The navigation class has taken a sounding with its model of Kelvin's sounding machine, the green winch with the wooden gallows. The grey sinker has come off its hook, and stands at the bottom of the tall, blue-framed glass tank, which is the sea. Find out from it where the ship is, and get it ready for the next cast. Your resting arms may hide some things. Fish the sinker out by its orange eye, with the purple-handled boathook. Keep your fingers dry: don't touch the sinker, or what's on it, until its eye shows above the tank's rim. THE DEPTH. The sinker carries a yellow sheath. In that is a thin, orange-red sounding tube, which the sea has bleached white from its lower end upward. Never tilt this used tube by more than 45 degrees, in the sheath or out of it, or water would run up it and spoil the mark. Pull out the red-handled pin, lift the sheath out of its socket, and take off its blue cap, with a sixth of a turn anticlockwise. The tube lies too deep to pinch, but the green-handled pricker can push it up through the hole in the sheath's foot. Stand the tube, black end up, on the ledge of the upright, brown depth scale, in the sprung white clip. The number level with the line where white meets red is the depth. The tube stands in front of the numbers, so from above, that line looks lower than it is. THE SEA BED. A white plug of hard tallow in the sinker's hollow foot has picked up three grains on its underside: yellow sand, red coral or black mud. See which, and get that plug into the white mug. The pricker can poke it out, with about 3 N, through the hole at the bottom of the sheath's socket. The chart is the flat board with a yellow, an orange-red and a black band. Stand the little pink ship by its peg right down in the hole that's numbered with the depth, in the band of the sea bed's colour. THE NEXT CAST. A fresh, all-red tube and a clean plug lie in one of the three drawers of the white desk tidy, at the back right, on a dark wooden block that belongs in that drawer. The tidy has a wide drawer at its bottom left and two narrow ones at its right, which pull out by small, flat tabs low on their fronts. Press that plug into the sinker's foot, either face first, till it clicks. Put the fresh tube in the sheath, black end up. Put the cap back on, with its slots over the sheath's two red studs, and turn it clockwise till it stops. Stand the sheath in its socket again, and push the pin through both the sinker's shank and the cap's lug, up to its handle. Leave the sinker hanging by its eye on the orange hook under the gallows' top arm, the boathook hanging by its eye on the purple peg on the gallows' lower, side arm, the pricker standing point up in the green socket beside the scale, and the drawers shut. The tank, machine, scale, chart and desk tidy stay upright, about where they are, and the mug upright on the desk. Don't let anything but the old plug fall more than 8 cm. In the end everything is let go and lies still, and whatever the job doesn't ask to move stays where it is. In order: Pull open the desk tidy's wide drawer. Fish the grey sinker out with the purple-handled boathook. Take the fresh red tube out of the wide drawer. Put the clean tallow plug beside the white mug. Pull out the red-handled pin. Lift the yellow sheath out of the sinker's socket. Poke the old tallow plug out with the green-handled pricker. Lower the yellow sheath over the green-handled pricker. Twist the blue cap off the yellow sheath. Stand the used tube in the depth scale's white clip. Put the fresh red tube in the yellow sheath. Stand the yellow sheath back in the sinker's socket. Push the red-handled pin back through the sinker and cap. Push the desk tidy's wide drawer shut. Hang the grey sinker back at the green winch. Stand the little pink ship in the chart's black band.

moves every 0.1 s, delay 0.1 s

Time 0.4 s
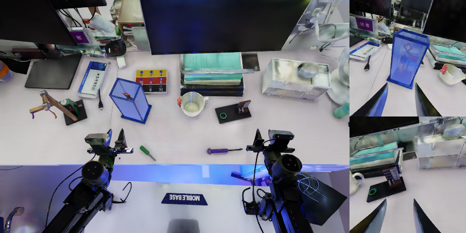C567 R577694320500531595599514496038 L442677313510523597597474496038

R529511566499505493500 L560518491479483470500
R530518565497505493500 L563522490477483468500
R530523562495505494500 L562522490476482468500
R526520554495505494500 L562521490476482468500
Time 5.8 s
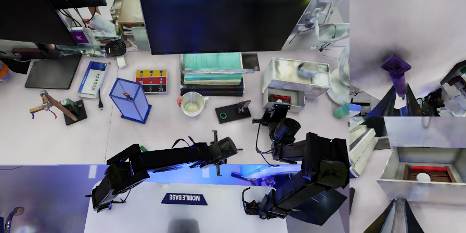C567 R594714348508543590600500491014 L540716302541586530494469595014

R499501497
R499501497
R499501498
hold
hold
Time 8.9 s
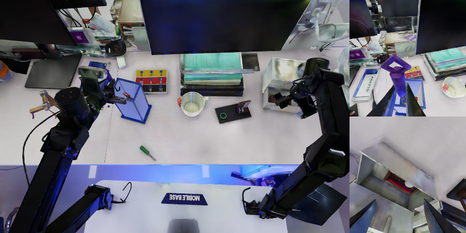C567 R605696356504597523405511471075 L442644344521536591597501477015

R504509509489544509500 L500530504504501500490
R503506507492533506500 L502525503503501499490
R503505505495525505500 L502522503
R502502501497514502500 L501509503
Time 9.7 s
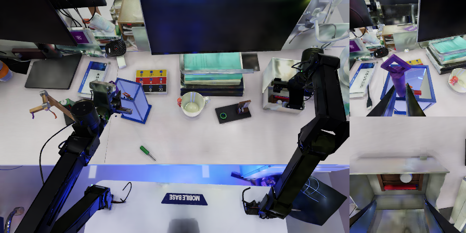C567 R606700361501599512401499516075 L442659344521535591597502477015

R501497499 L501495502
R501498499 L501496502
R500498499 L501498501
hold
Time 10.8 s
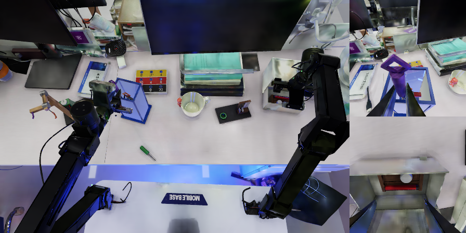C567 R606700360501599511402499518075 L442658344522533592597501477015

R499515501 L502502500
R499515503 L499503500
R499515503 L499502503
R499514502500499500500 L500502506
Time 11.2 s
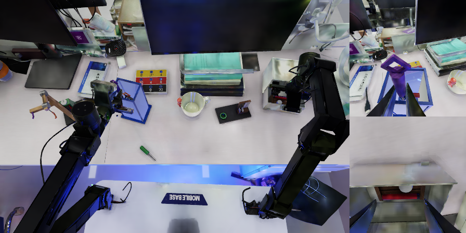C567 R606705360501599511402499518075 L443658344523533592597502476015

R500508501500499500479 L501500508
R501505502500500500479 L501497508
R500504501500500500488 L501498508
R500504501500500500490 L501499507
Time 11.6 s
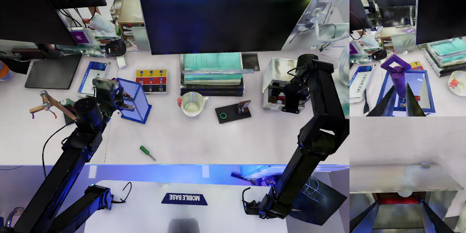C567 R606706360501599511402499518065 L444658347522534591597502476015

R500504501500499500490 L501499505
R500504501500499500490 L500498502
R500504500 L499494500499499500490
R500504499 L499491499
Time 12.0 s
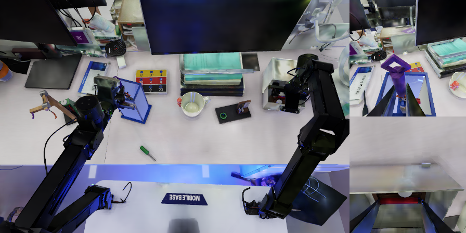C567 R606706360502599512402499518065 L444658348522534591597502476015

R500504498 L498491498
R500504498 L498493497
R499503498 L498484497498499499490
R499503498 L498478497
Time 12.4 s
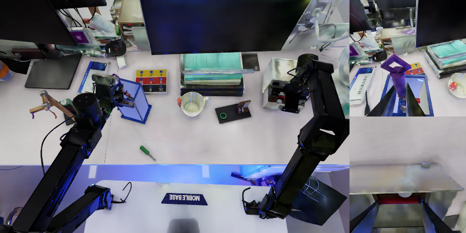C567 R606706361502599513402499518065 L444655348522535591597502476015

R500503498 L498462498499498499490
R500503498 L498453498
R500503498 L498445498
R500503498 L498445497
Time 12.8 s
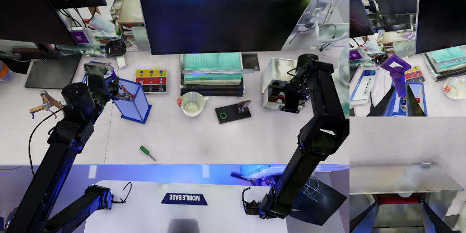C567 R606706361502599513402499518065 L444638348522536591597501477015

R499503498 L498444497
R499503498 L499444497
R500503498 L499446497
R500503498 L499447498
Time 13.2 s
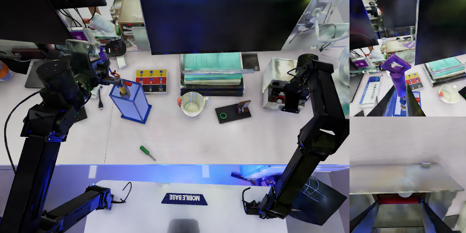C567 R606706361502599513402499518065 L444615348522536591597501477015

R500503498 L499456499
R499503498 L499465499501499499490
R499503498 L499483499
R500503498 L499494499
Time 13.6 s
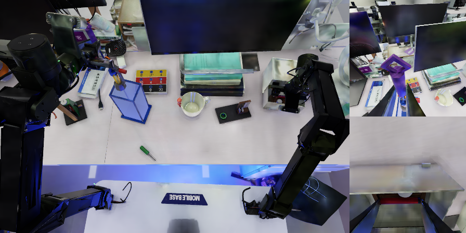C567 R606706361502599513402499518065 L444601348522535591597500477015

R500503498
R499503498 L499498499
R499503498 L499497499
R500503498 L499497499
R500503498 L499497499
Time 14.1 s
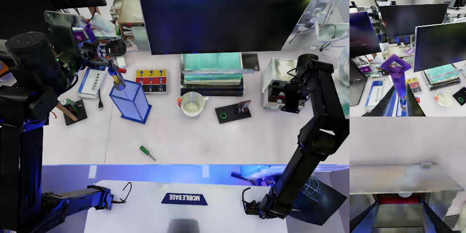C567 R606706361502599513402499518065 L444601348521536591597500477015

R499503498 L499498500
R499503498 L499498500
R500502498
R500502498
R500503498
R500502499
R499491496498500500490 L512496494500507500490
R499480494497500500490 L523494487499514500490
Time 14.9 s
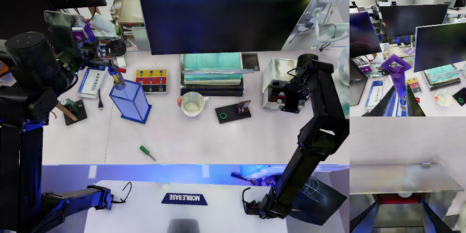C567 R606706361502599512402499518065 L444600347522535591597500477015

R495464492499496500490 L539491479499523500490
R492450495503492500490 L548491475499528501490
R479454482505488500490 L554497473499531501490
R467462469505485500490 L556504472499532501490
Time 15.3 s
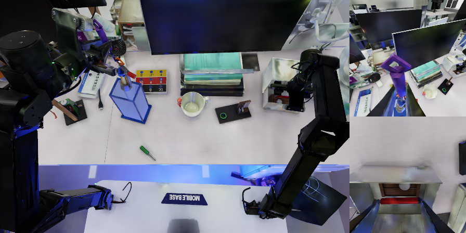C567 R604697356501600508401500512065 L457595339545533583588499452015

R457478460504482500490 L554519475499532501490
R454489457505481500490 L550530478500532501490
R454498456505481501490 L544539482501531501490
R455501458506482501490 L540540483503532500490
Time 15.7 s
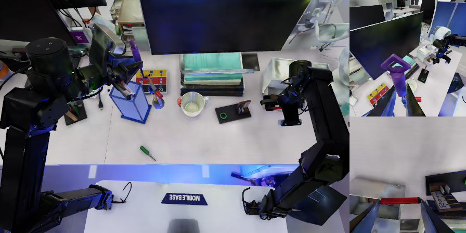C567 R585693335499600507401500486065 L478605329576535555559498419014

R455508459506482501490 L536543484503532500490
R455512460506482500490 L534546484502532500490
R460520466506483501490 L532549484502532500490
R464526471506484501490 L530551485501533499490
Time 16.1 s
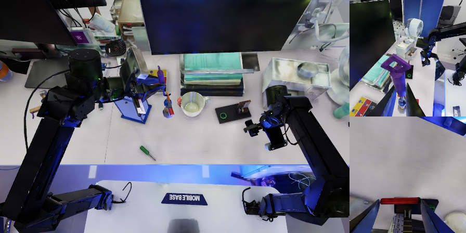C567 R569699319497600508406500465065 L488620325589535528531499405014

R475526484505487502490 L527551485500532499490
R482524495505489502490 L525549484500532499490
R490517504505494502490 L523541483500529499490
R494512506504497502490 L521534483500526498490
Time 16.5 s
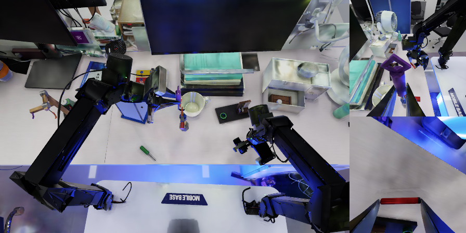C567 R561712309495600507414500449065 L499643321593537491491499400014

R497509507503500502490 L516525484501519497490
R497508505 L511523485500513497490
R497503506503500502514 L505521489498508497490
R497501506503500501514 L502519492497505496490
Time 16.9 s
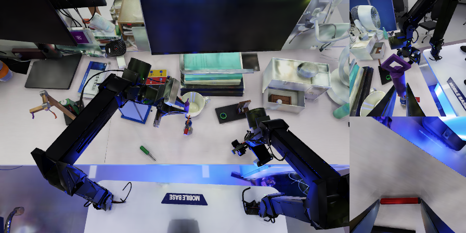C567 R560715309495600508414499449067 L503652319590538480477503403014

R497499506502500501509 L500514493497503496490
R496496507503500502500 L499509494497503497490
R496496506503500502500 L499506493496503497490
R496496506503500502500 L499508492495503498490
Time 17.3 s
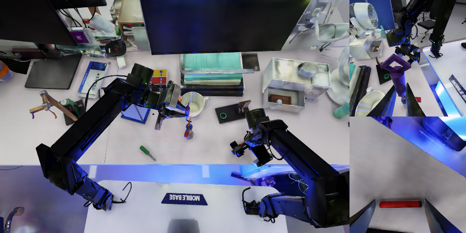C567 R560716310495600508414500449078 L503658319591537478475504403014

R497497504 L499508493495502499490
R499497503 L499505494496502499490
R499497503 L499503494496502499490
R499498502 L499503494495502499490
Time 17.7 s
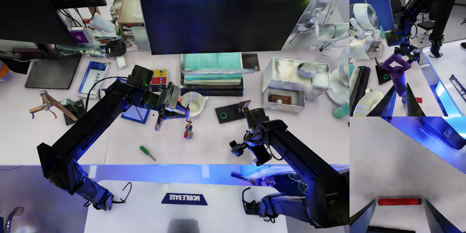C567 R560716310494599509414500449078 L504659319591536478475504403014

L499503493495502499490
L499503493495502499490
L499502495496501500490
L499502497
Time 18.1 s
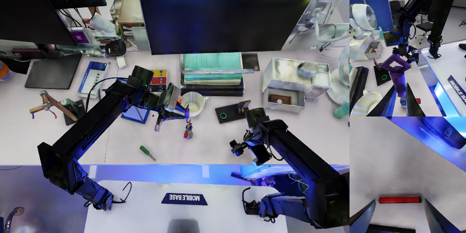C567 R560716311494599510414500449078 L503659317591535476474502404014

L500501498
hold
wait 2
R502490499499501500494 L498501501
R504480498498502499494 L496502503499501501490
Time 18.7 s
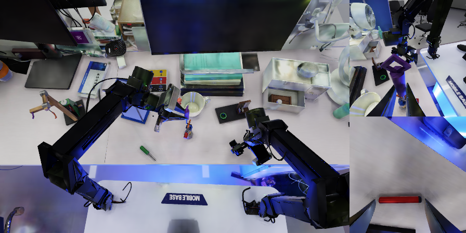C567 R560715311494599510414500449077 L503660317591534475473501404014

R513475506497508499460 L490502505
R522476514496513498460 L484500505
R535477529495519498473 L483498506
R543478538494523498492 L485497506
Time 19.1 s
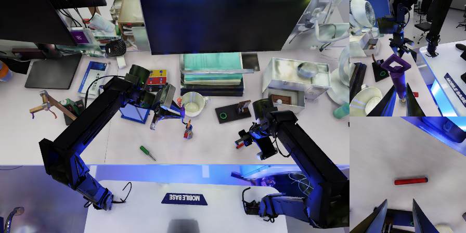C567 R565705317495599509409499459036 L499661319590535474473499404014

R549481543494525498500 L492498503
R549485543494525498500 L497499500
R549490543495521498500
R549493544495518498500 L501498500
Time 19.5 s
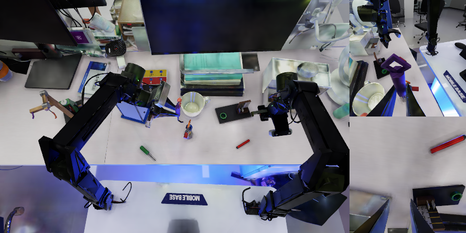C567 R583698335499600506401499489032 L496661321590535474473499404014

R543498540497510499500 L501498500
R537504534498503500500 L501498500
R525507522
R517509513
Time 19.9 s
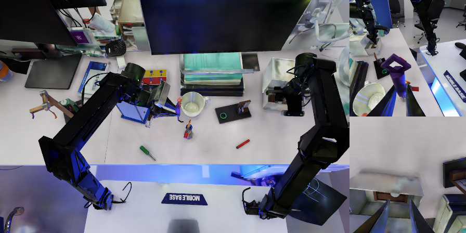C567 R601698353500600505400500502032 L496660321590535474473499404014

R507505504
R502503500
hold
R500501498
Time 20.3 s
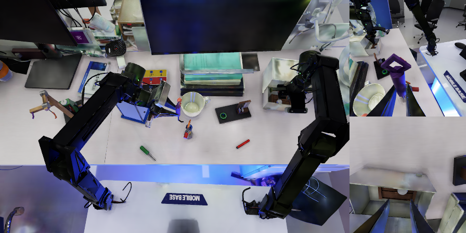C567 R603699354500600504400500502032 L496660321590535474473500404014

R500501498
R500501498
R500501499
R501501499
hold
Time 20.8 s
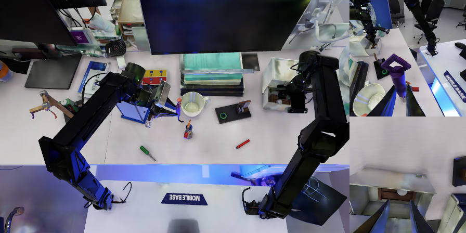C567 R603699354500600503400500501032 L496660321590535474473500404014

hold
R498506503 L492501496503494499490
R496513505501500500500 L485502492504489499490
R497517505 L466503487503479500490
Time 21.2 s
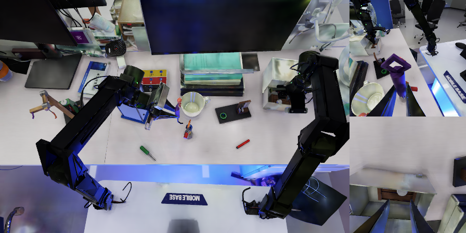C567 R603700354500600503400500501032 L495661319591534477476501403014

R499517505 L450509484501471501490
R500515503 L439513486499466501490
R500515501 L436514490498466501490
R500509500500501500468 L434516493497465501490
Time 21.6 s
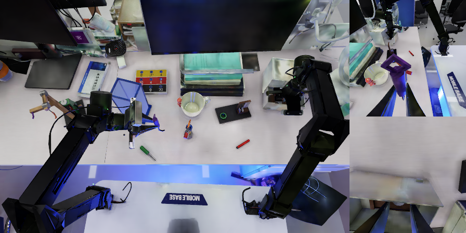C567 R602706355500600503400500500032 L475663312594533511511502401014

R501503501500501500468 L433518493497465501490
R501501501500501500479 L432518495496465501490
R500501501500501500479 L432517495497466500490
R500500501500501500479 L431516495499467500490
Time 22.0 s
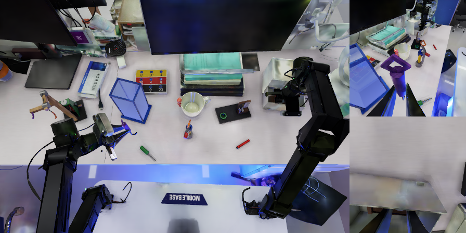C567 R602708355500600503400500500021 L445669311575534556560499420014

L431516496501468501490
L430515498502469503490
L428514499502469504490
L427514499501468504490
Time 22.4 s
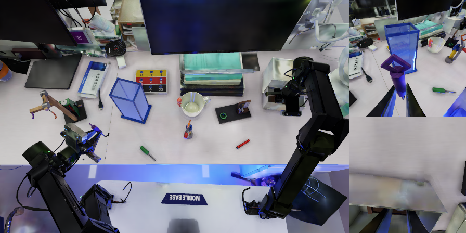C567 R602708355500600503400500501021 L421673311548534581586501449014

L425513500501467505490
L422513501500464503490
L420512502500462502490
L422511504501462500490
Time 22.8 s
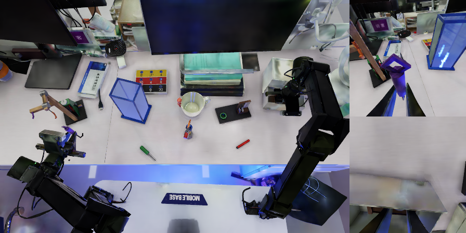C567 R602708355500600503400500501021 L391679313505534594600505493014

L423510506501462499490
L433508510501466499490
L443507512502469499490
L462505512502477499490
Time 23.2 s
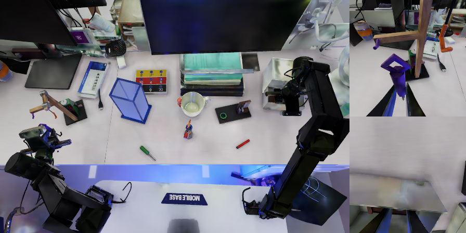C567 R602708355500600503400500501021 L370684317473535590596503528014

L475504510501484498490
L486500505501491499490
L490498500501494501490
L493496498501496502490
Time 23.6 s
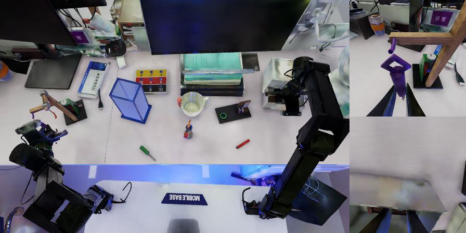C567 R602708355500600503400500501021 L363686321461536585591499542014

L494497498500496502490
L494498498500496502490
L494498498500496502490
L495497498
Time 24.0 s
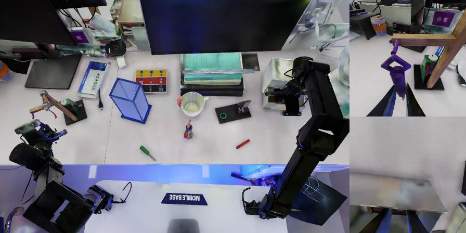C567 R602708355500600503400500501021 L362686321459535584590500544014

L498499499
hold
hold
hold
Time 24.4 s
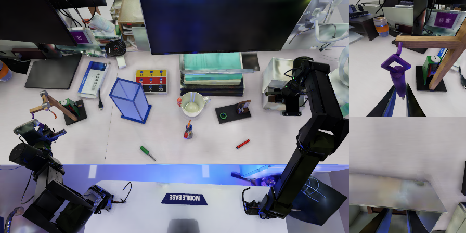C567 R602708355500600503400500501021 L361685321458535584589500545014

hold
R500488498 L499500501
R500476497499499500490 L498500502
R493470495500496500490 L496500506
R486471493500493500490 L495499510
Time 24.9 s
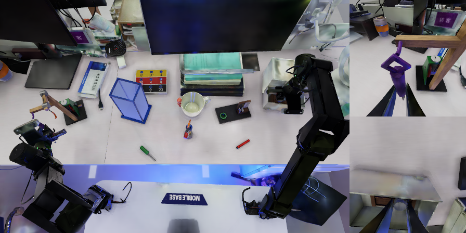C567 R602703355500600504400500501021 L361686321458535583589500545014

R466480486500484499490 L494499511
R451487479501476498490 L494500511
R437495475501471499490 L495503509
R435500475502470499490 L497505507
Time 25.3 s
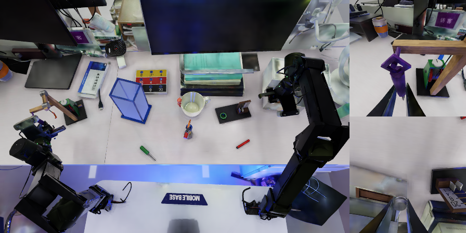C567 R584697348499600503403500475021 L359686326457535583589501545014

R434504474502469499490 L498504504
R433506475502469499490 L500502502
R434510475502470499490 L501502501
R434512475501470499490 L501502501
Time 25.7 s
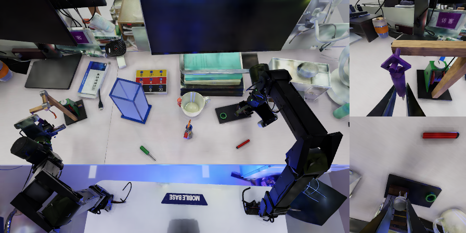C567 R560700339498600503418500443021 L359687326457534583589501546014

R436515475501470500490 L501502501
R438517476502471500490 L501501501
R450519481501475500490
R461521485501479500490
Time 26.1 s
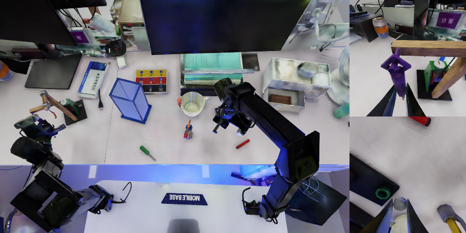C567 R532707329497600502449500414021 L359687326457534583589501546014

R480519492501487499490
R491517497501493500490
R498515500
R501515499500499499490
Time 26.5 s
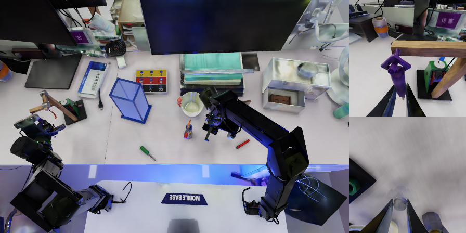C567 R527714326497600502458500409021 L359687327457535583589501546014

R502509500500500499517
R502504500500500499517
R501500500501499499514
hold
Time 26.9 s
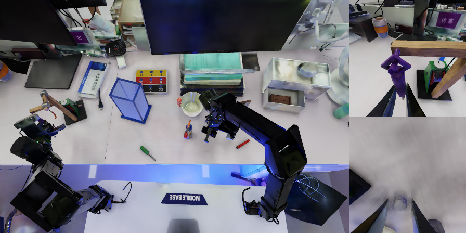C567 R527716326497600502458500409037 L359687327457535583589501546014

hold
hold
hold
hold
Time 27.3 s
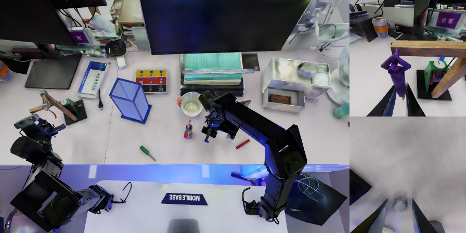C567 R527716326498600502459501409037 L359687327457535583589501546014

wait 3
R501494500 L500501500500500499516
R501488499499500500500 L501501500500500499516
R501486500 L500500500500500500513
R500487500 L496497499
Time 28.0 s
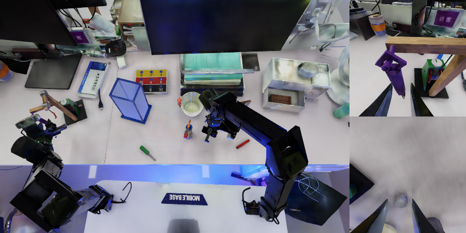C567 R527714326498600502459501409037 L360688327460536584590499544028

R500492500 L496497499
R501496499 L496497499
L503497489
L511496480499499499500
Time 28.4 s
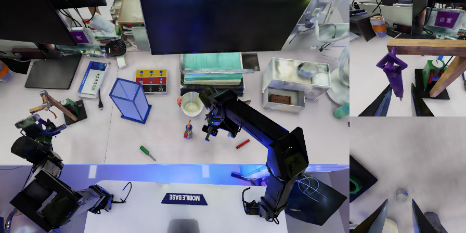C567 R527711326498600502459501409037 L360687326458535584589500545029

L531497482496503498500
L549502488494508497500
L563507491493510497500
L569509490492510497500
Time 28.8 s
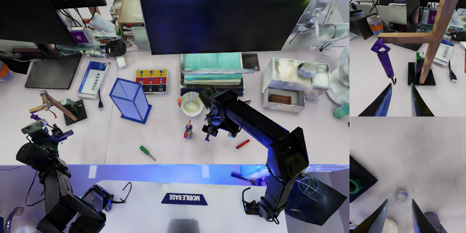C567 R527711326498600501459500409037 L376685320464538585592501538029

L569507489491509498500
L567508489491508498500
L566507489492507499500
L564506489492507499500
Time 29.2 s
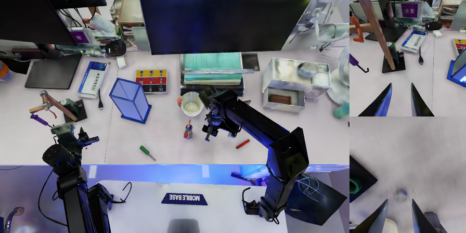C567 R527711326498600501459500409037 L404685317478544587597505523029

L563503490493506499500
L564499492495507499500
L564497493496507498500
L566497494496507497500
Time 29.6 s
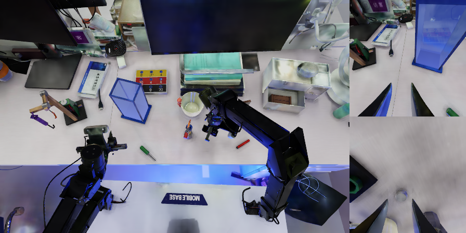C567 R527711326498600501459500409037 L432686313493551586600506504029

L568497494496507497500
L569498494496508496500
L569498494496508496500
L570497495496508497500
